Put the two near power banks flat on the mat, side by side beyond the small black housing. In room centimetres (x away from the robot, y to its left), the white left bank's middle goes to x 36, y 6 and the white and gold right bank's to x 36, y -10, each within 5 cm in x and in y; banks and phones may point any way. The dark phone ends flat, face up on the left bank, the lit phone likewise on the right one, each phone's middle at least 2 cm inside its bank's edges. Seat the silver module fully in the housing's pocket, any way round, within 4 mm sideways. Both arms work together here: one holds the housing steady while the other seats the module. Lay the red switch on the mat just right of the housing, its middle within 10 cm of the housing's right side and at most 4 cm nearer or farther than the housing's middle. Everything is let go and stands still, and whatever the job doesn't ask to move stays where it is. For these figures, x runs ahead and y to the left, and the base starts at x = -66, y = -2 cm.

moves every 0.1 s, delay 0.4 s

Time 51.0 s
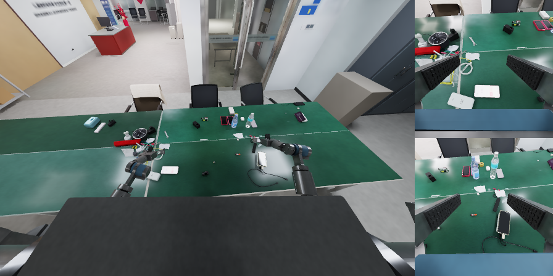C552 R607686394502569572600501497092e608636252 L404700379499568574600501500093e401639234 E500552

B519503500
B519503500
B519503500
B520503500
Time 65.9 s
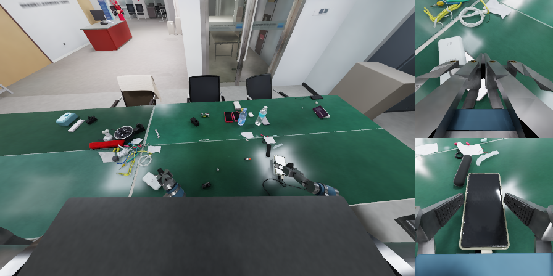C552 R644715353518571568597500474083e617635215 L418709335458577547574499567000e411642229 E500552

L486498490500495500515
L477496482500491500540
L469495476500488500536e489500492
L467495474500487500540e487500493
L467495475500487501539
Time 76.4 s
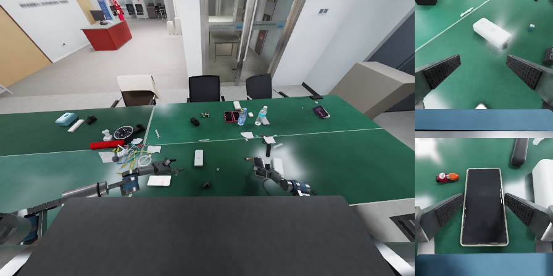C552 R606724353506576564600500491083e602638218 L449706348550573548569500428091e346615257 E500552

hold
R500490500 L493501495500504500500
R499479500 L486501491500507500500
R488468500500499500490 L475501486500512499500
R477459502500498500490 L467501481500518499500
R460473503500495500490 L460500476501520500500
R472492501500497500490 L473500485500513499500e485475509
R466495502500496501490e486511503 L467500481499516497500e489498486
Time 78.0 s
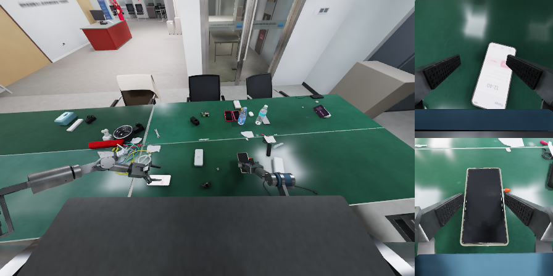C552 R564707350495577563600500508083e583639216 L411715324561578510516500401091e334596258 E500552

R440500504501493501490e486499516
R440500504500493500490e488500521
R443499505500493499490
R446498505500493500490
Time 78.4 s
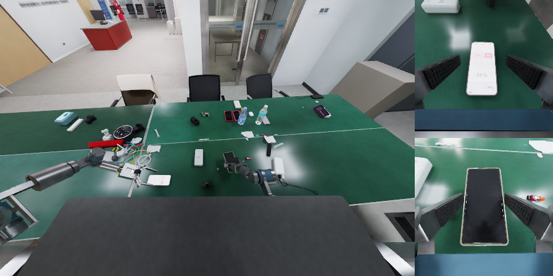C552 R538707352488577563598500519083e573639221 L409710318571570499499499400091e336600258 E500552

R461499503500496501490
R474499502500498501490e502502515
R487499502e508504512
R498500501
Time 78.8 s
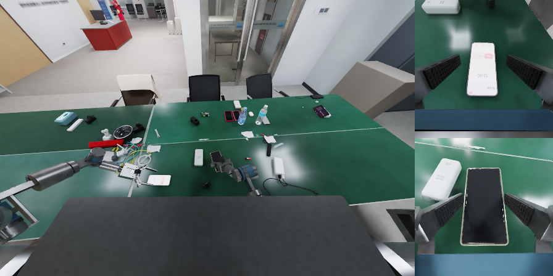C552 R512707353481577561595500530083e567638229 L409710318571570499499499400091e336600258 E500552

hold
hold
hold
hold
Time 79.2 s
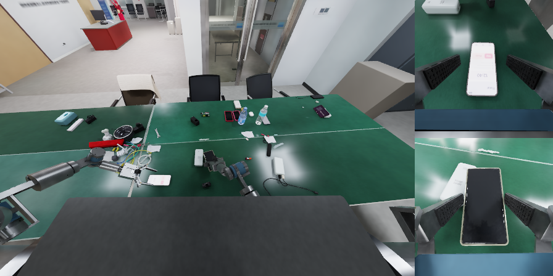C552 R506707353480577560595500531083e566638233 L409710318571570499499499400091e336600258 E500552

R491500505
R483501509
R472502516
R462502521e487491538
R456499524e486488545
R459499526
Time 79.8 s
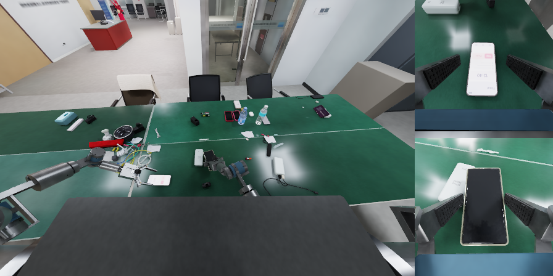C552 R503707355480577560595500531083e564636237 L409710318571570499499499400091e336600258 E500552

R469504518
R481510511
R492513505e502496517
R498509503e508500513
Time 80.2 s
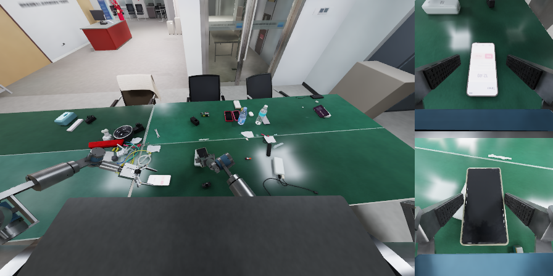C552 R487708365480577560595500531083e558632250 L409710318571570499499499400091e336600258 E500552

R501507501
R501506500
R500503500
hold
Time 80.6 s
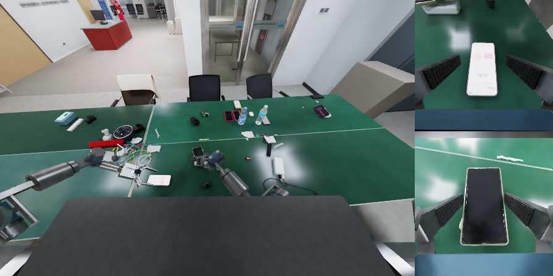C552 R481713367480577560595501531083e554628258 L409710318571570499499499400091e336600258 E500552

hold
hold
R500501500500499500514
R500501500500499500512
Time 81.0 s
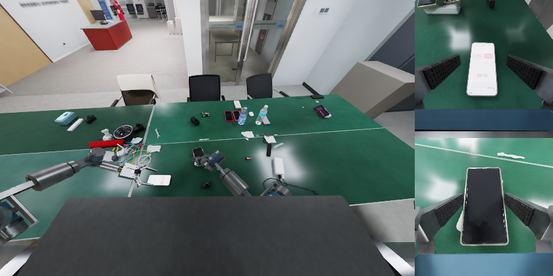C552 R482714367480577561595500531083e555628259 L409710318571570499499499400091e336600258 E500552

R500501500500500500511
R500500500500500499505
hold
hold
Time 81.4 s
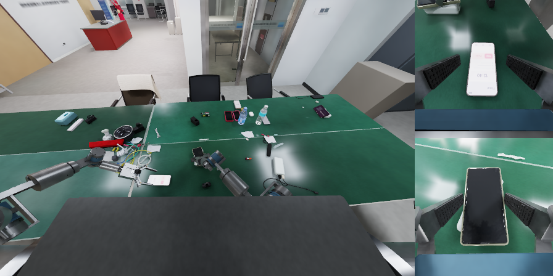C552 R482714367480577561595500532089e555628259 L409710318571570499499499400091e336600258 E500552

hold
R500490500
R500480500
R516474498500502500500
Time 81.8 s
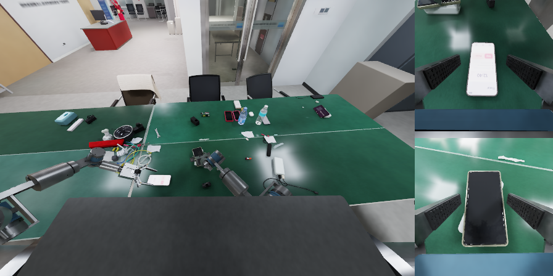C552 R481713368480576561595500532092e555628259 L409710318571570499499499400091e336600258 E500552

R532473496499503500500e526515494
R550488493497505499500e535517494
R563499492496507499500
R567503491496507499500
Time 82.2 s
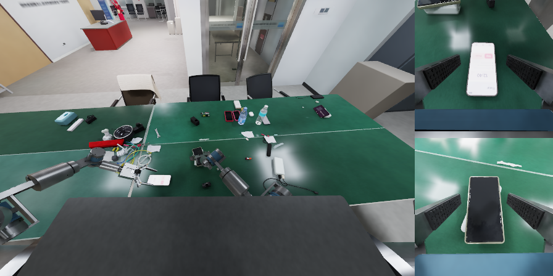C552 R483705367480576562595500531092e558630257 L409710318571570499499499400091e336600258 E500552

R567503491496507499500
R567504491496507499500
R566503491497507499500
R566503491497507499500
